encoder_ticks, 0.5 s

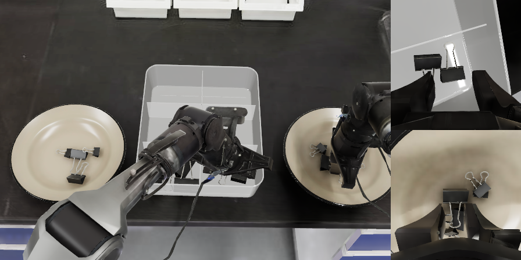R joints 5 127 -100 2 66 103, 446 -260 45, 5 0 -100, 99 -15 5, 24. L joints -36 139 -119 -16 56 -14, 424 -65 38, 13 -38 -91, -28 -90 34, 40. Camera 3 18 853, 53 1 -84, 2 -100 1
2101,3490,915,2071,2797,3215,24,1634,3630,692,1861,2689,1886,40

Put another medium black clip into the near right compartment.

2101,3489,913,2071,2800,3215,10,1659,3497,694,1878,2780,1859,39
